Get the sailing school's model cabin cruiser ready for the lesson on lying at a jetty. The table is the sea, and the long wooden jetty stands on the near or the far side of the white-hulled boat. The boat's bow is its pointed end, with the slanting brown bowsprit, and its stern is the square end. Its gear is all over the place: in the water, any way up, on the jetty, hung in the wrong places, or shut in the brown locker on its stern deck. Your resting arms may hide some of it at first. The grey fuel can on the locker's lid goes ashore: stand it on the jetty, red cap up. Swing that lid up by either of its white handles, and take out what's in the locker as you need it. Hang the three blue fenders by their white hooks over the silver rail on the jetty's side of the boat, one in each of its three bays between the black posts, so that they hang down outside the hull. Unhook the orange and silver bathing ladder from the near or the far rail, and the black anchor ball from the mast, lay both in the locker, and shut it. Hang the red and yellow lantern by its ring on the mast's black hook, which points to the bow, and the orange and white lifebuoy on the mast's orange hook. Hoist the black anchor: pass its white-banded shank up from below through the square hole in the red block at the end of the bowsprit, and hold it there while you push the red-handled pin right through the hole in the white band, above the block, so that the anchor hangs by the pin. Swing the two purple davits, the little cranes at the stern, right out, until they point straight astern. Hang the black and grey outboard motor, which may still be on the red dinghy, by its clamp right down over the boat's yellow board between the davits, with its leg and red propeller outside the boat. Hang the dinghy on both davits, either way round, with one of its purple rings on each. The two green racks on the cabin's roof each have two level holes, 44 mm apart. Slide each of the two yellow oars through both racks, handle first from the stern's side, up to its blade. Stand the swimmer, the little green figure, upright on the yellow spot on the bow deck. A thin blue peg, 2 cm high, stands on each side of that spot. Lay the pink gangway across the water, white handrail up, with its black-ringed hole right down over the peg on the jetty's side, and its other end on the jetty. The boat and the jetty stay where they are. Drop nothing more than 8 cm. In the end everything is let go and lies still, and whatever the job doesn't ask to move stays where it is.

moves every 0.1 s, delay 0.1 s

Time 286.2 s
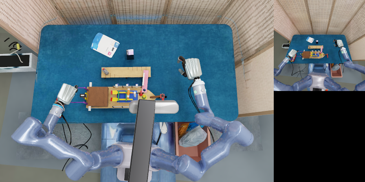C580 R558773329437574522482458589030e604712240 L403805295495600507544495589050e394714247

L483504500498470501500
L487505500498477500500
L492503501499484499500
L495502501499492500500
hold
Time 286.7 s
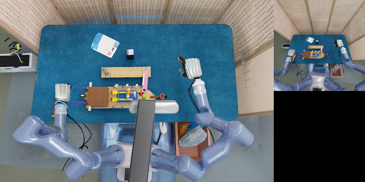C580 R558773329437574522482458589030e604712240 L397806296492600502505499600050e395714248

hold
hold
hold
L496502500500493500507
L492505500499485501507
L488509500499477501505
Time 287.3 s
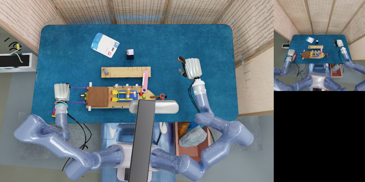C580 R558773329437574522482458589030e604712240 L395807296491600500495500600053e397716251

L485511500498471501500
L484514498497469501500
L484515499498469501500
L484518498498469501500
L484519497498470501500
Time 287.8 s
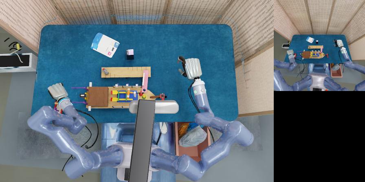C580 R558773329437574522482458589030e604712240 L385814296490599491444502583053e404726260

L484521495497470501500
L484522494497469501500
L485523493497469501500
L485524492497469501500
L487524491498472501500
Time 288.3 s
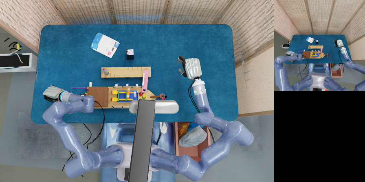C580 R558773329437574522482458589030e604712240 L376825293494598481408503540053e413739266

L489523490498475501500
L492522491498482500500
L496522493500488500500
L498523493500494500500
L500523492
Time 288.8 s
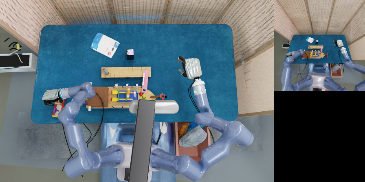C580 R558773329437574522482458589030e604712240 L372835289499598478401502512053e422754266

L500522493
L499520494
L499512496
L499504498
L498499499
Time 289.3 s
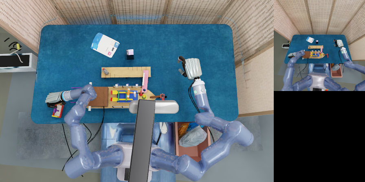C580 R558773329437574522482458589030e604712240 L372843287500597478401503512053e425762264

L498499499
L498499499
L498499499
L498499499
L498499499
L498499499
L498499499
L498500499
hold
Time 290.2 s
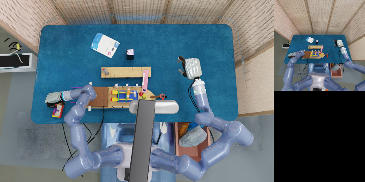C580 R558773329437574522482458589030e604712240 L372843287500597478401502512054e425762264

hold
hold
hold
L500500500500500500460
L500500500500500500460
L500500500500500500465
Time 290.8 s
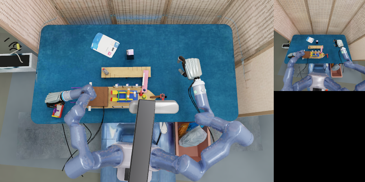C580 R558773329437574522482458589030e604712240 L372843287500597478401502512040e425762264

L500500500500500500465
L500500500500500500465
hold
L500488500
L500476500
L497467500500505501490
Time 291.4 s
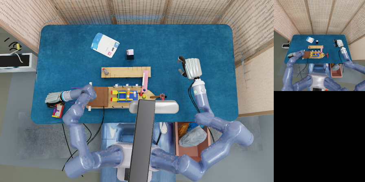C580 R558773329437574522482458589030e604712240 L372839287500597477401503512040e421757265

L498467500500511500490
L496476497499520500490
L494484495500526501490
L496490491499529500490
L496490491498530500490
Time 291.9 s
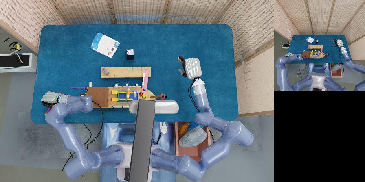C580 R558773329437574522482458589030e604712240 L372829285492598479412503548040e408741263

L495492490498530500490
L495494490498530499490
L495497490498530500490
L495498490499530500490e475497477
L497500490500530499490e476500475
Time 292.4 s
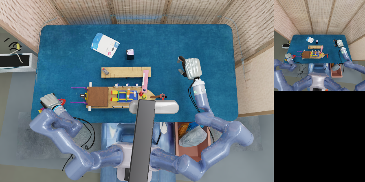C580 R558773329437574522482458589030e604712240 L370827281484597483446506584040e398736256

L496502490500530499490
L497505492500530501490
L498507493501530501490
L500510495502528500490
L501511496502525501490
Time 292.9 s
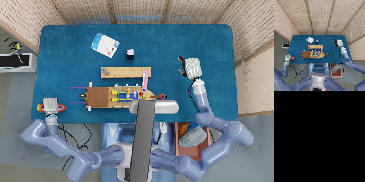C580 R558773329437574522482458589030e604712240 L369830277478598496502504600040e389740244

L502514497501518501490
L502516499501512500490
L501518500501506500490
L500519499
L501518499
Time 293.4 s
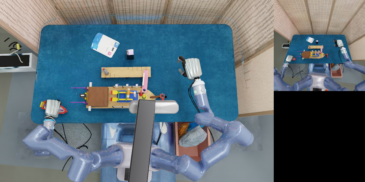C580 R558773329437574522482458589030e604712240 L369839277477597502521503598040e388749238

L501516500
L500509501
L500503501
hold
hold
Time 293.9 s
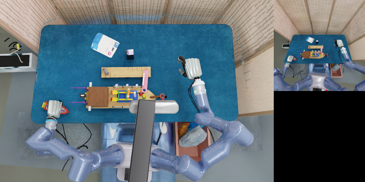C580 R558773329437574522482458589030e604712240 L370843277477597502521503598040e388753237

hold
L500499501500499500525
L500499500500500500525
L500499501500500500517
L500499501500500500505
hold
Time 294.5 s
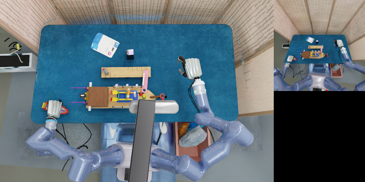C580 R558773329437574522482458589030e604712240 L369843276477597502520503598053e388752237

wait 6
L503488500
L506476500
L505467500503497496500
L504466498505493491500
L501472494507487486500
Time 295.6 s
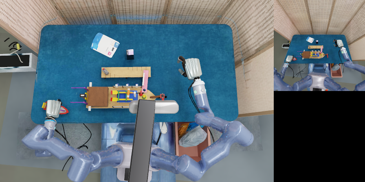C580 R558773329437574522482458589030e604712240 L372833276482598503517500599053e387746239

L499478492509482481500
L496485486510479480500
L494487484511478482500
L494492483512478483500
L493495482512477483500
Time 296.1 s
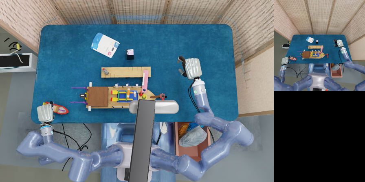C580 R558773329437574522482458589030e604712240 L371824271512597520480482596053e383743231

L494501482512477483500
L494503483513477483500
L494507485513478482500e499519469
L493510486513478483500e501519469
L493513490514478482500
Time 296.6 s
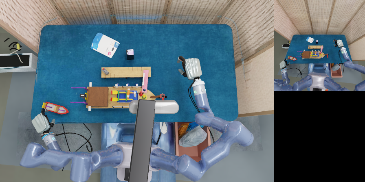C580 R558773329437574522482458589030e604712240 L368825262528580554434475571054e382752217

L494516493514479481500
L495518497513480481500
L495520500513481480500
L496522505512482479500
L496523507511483479500
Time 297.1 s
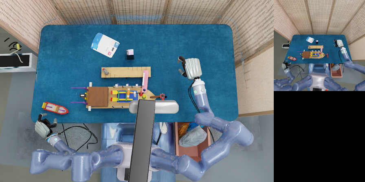C580 R558773329437574522482458589030e604712240 L365834262528552581408491537054e385761210

L498518507508487483500
L498515505505491488500
L499507503503496494500
L500503501
hold
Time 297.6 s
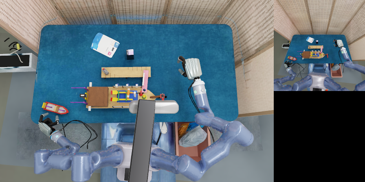C580 R558773329437574522482458589030e604712240 L365839265525539589403506524054e387764210

hold
hold
hold
L500500500500499500476
L500500500500499500476
L500500499500500500490
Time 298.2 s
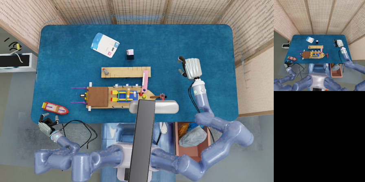C580 R558773329437574522482458589030e604712240 L364839265524539589403506524034e387764210

hold
hold
hold
L501503506
L503506512
L504504511
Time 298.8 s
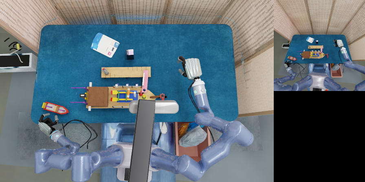C580 R558773329437574522482458589030e604712240 L365840266524539589403506524034e387764211

L503504509
L501505509
L503505511500499500500
L503503507
L502502506
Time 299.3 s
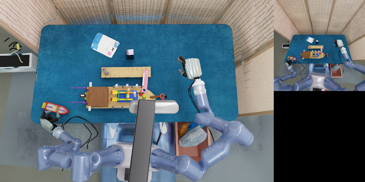C580 R558773329437574522482458589030e604712240 L366842271524539589403506523034e389767214

L501503506
L502503507
L503504507
L501503506
L501502504
